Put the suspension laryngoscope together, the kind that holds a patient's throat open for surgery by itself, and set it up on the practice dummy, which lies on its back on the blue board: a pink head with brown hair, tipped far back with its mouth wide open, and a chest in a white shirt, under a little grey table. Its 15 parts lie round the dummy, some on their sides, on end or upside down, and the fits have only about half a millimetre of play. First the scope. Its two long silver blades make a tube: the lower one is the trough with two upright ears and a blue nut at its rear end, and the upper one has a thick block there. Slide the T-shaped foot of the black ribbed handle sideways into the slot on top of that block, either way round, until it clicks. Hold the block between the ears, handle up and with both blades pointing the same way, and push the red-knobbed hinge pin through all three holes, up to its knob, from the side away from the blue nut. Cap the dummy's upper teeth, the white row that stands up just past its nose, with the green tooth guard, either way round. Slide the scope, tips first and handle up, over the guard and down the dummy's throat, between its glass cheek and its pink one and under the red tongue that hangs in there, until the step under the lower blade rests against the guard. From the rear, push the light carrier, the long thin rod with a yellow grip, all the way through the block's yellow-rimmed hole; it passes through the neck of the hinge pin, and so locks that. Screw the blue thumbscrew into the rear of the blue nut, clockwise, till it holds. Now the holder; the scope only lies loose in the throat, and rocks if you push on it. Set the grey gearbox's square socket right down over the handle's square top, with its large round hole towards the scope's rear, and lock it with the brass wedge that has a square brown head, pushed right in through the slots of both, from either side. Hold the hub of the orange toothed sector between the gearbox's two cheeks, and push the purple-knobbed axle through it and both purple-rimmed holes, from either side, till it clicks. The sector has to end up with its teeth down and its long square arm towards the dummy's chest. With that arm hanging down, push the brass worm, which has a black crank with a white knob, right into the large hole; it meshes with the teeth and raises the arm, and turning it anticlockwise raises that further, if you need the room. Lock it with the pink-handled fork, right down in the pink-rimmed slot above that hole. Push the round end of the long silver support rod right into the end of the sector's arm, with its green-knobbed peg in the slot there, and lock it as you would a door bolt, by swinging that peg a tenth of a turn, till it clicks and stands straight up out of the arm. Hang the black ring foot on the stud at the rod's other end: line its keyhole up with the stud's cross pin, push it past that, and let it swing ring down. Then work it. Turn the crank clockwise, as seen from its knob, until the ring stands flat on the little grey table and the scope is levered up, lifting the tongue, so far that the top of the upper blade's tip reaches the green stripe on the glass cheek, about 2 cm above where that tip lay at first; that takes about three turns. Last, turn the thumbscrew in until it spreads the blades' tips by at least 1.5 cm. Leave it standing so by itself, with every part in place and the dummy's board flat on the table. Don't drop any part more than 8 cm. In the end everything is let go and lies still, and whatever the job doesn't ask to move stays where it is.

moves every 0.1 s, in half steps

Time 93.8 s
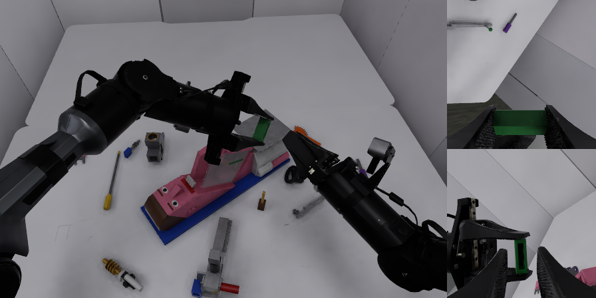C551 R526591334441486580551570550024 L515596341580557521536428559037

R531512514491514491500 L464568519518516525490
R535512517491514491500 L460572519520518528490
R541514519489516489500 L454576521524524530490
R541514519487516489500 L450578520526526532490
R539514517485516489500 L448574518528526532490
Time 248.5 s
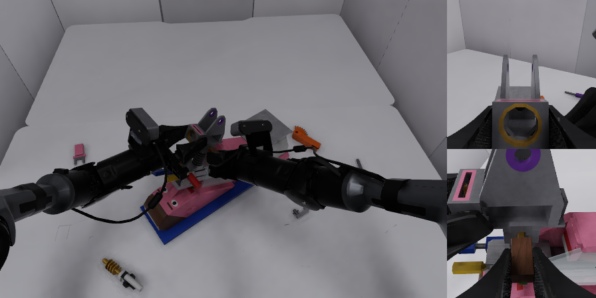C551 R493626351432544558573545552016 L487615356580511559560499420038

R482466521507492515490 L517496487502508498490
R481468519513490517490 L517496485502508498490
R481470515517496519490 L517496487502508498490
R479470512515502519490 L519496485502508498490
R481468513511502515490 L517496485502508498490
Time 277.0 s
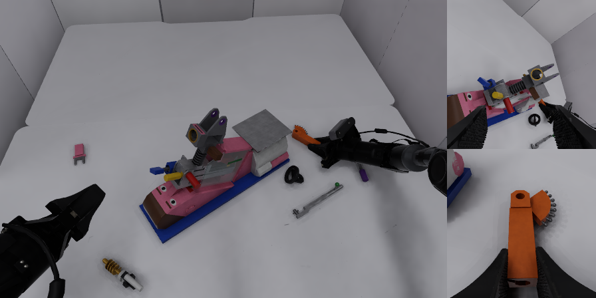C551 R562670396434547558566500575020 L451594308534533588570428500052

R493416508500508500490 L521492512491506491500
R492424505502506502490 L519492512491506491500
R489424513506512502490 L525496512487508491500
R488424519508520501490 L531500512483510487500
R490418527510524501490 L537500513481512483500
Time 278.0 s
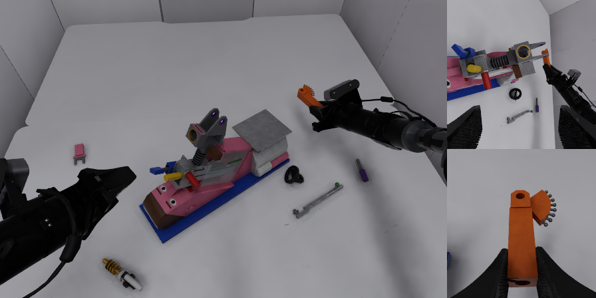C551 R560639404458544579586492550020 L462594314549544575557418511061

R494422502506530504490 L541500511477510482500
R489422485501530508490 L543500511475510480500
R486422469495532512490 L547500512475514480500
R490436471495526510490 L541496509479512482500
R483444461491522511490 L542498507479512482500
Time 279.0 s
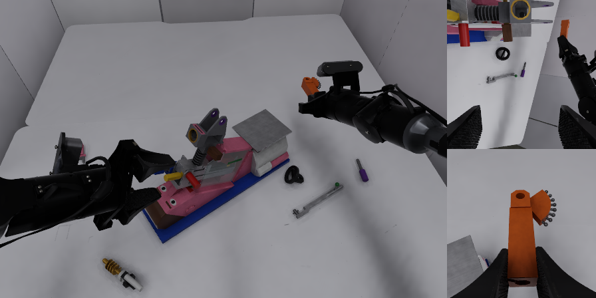C551 R551620387481556581598507518020 L476597319567552553542415531061

R460478427479502518490 L544498505477512484500
R458478425479500518490 L544496505477512484500
R458480425479498516490 L544496505475512482500
R456482424479496516490 L544496503475512482500
R456482424481494517490 L544498503475512482500
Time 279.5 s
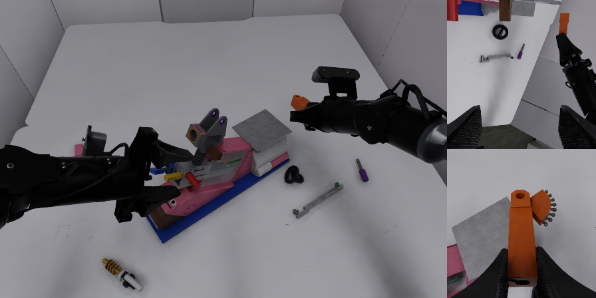C551 R542618371474567569597521516020 L484598321574553542536417542061

R456482424481494517490 L542496501475512484500
R456482424483492517490 L542496501475512484500
R458482425483490517490 L542496501475512484500
R458480425483488517490 L542496501475512482500
R472482452491492511490 L532496498483508487500
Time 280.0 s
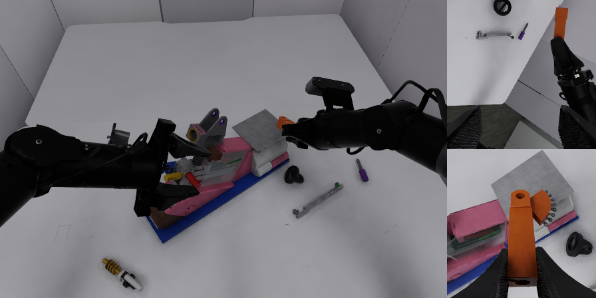C551 R533616355463574556593534517020 L490599322580552529532421553061

R472482450491492511490 L532494498483510487500
R468482443489490513490 L534494501481510486500
R461480429485488517490 L540496501477512484500
R472482452491492513490 L530496498483510487500
R474480450491490513490 L532496496481510486500
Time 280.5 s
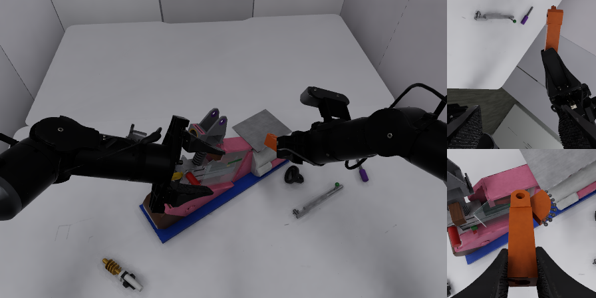C551 R527614342453576545588543519020 L496600323585550520529426560061

R470478442491488513490 L536496499479510486500
R467478433489486515490 L542496499477512486500
R474480450493490512490 L532496496483510489500
R479482458493492510490 L534498497489508489500
R483482465495492510490 L536500497493506491500
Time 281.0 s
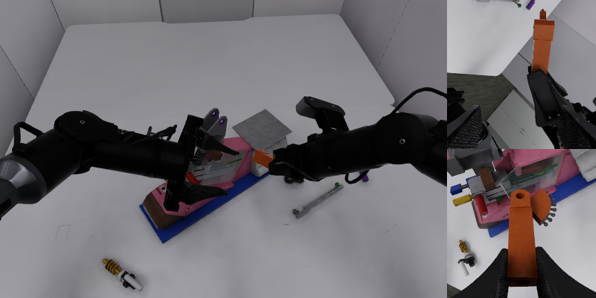C551 R522611331445576534583551522020 L502602323588547511529431567061

R485484467495492510490 L536502499493506491500
R486484471497494508490 L532500502494504494500
R490486477499496508490 L526500504496502494500
R491486481500496506490 L524498504496500494500
R493488485500496506490 L522496506496500494500
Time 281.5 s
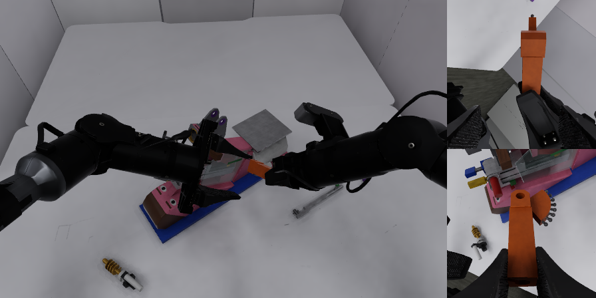C551 R519609325440575528580555523020 L507604323588546508529433568061

R493488487500496506490 L520496506
R493488487500498506490 L518496505
R493488487500498506490 L518496503
R495490492 L514496503
R496492498 L512494503
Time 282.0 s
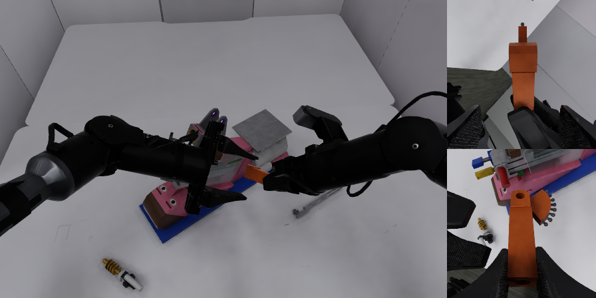C551 R518609322438575525579557524020 L509605323589546508528433568061

R498492502 L508492503
R500492504 L508492503
R500492504 L506492502
R500492504 L506492502
R500494504 L506492502
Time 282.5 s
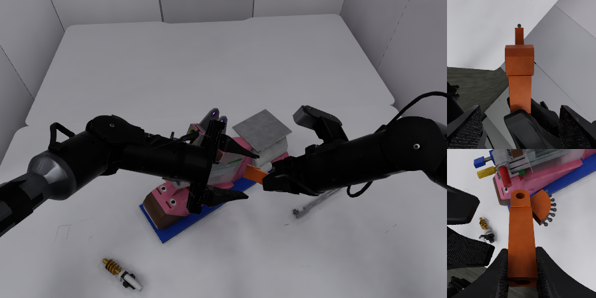C551 R518608321438574525578558524020 L510604324589545508527433569061

R500496504 L504494500
R500496506
R500496506
R500498506
R500498504
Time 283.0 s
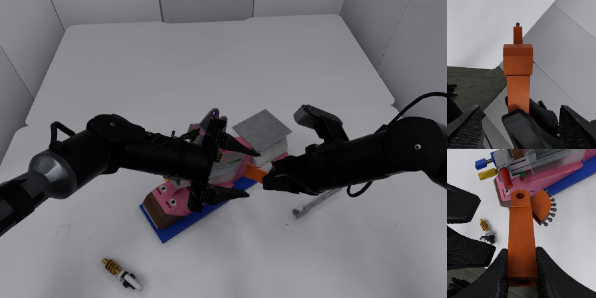C551 R518608322437574526578558524020 L510604324589544508527433569061

hold
hold
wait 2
L512506503498502500500
L524512504
L520510504
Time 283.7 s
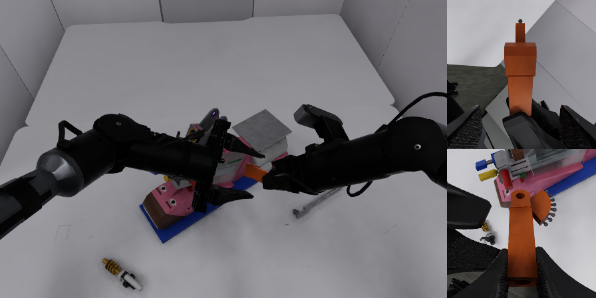C551 R518608322437574526578558524020 L512605323590544506528433569061

L520510504
L517510509
L519510510
L511508511
L509506509
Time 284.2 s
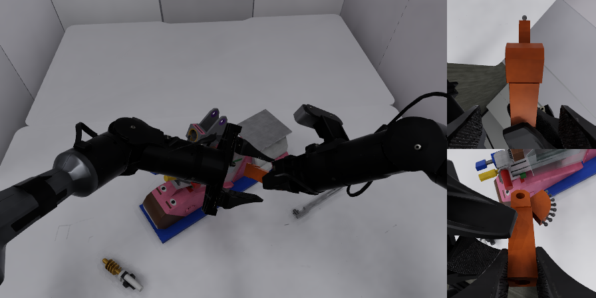C551 R518608322437574526578558524020 L516607323590544504529434569061

L511506509
L513506509
L515508509
L511506509
L505504508
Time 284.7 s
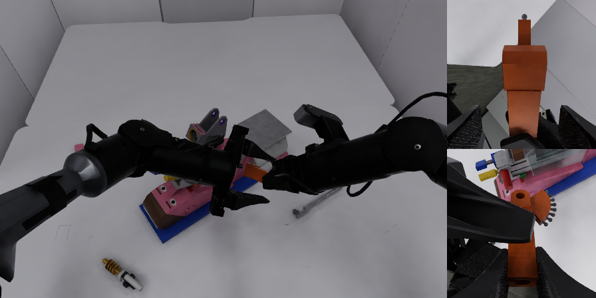C551 R518608322437574526578558524020 L519608323590544504529434569061

L501502508
L499502510
L499502508
L500500506
L500500504
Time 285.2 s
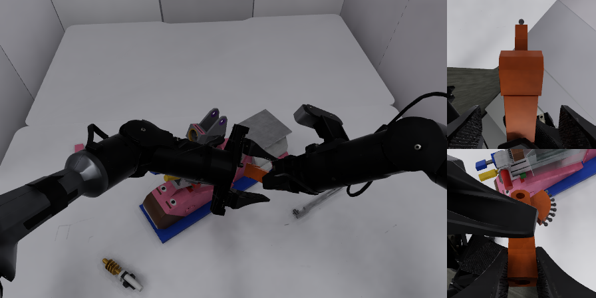C551 R518608322437574526578558524020 L519608324590544506528433569061

hold
hold
L500500500500500500460
L500500500500500500460
L500500500500500500460
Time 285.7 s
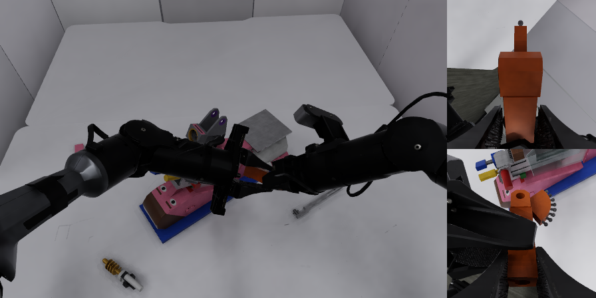C551 R518608322437574526578558524020 L519608325590544506528433569024

L500500500500500500473
L500500500500500500481
L500500500500500500481
L500500500500500500481
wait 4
R500500500500500500514
R500500500500500500514
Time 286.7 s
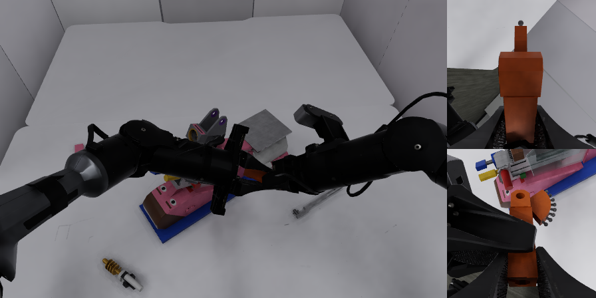C551 R518608322437574526578558524026 L519608325590544506528433569020

R500500500500500500511
hold
hold
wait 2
R523468492
R547438484502500500500
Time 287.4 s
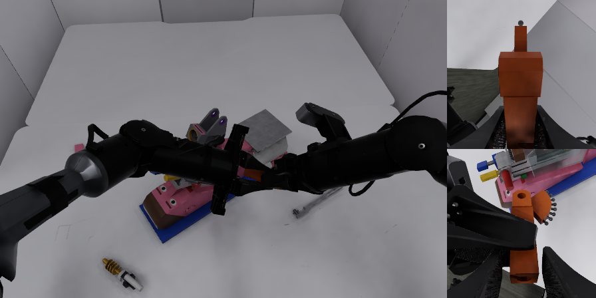C551 R519605322437573527578558524032 L519608325590544506528433569020

R552400482512498503500
R545382483520496504500
R543374487528496504500
R543374487532498502500
R549376488536500499500
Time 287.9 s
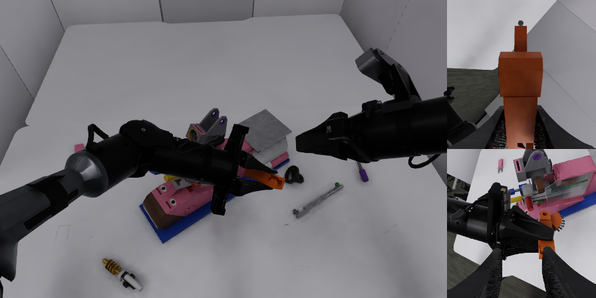C551 R528578320433563539574558534032 L519608325590544506528433569020

R555378488539502495500
R564390497539508491511
R570400503541512489511
R571426520537518485505
R572446532532520480500
